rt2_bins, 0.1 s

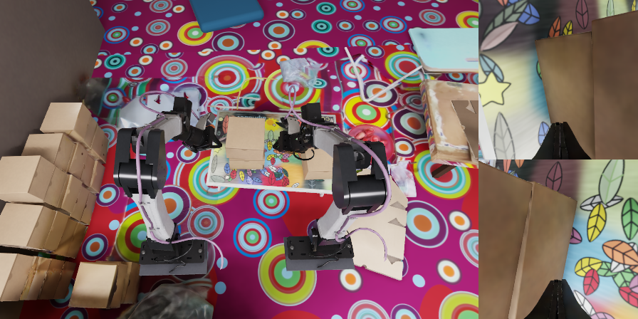R 341 -121 80, 29 56 -78, 15 -83 -54, 0. L 359 85 75, 10 -66 -74, -16 -75 64, 0. Camera -138 8 919, 46 0 -89, -3 -100 -2

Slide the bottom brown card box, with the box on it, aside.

0 128 128 128 128 128 128 255 128 128 129 129 128 128 255
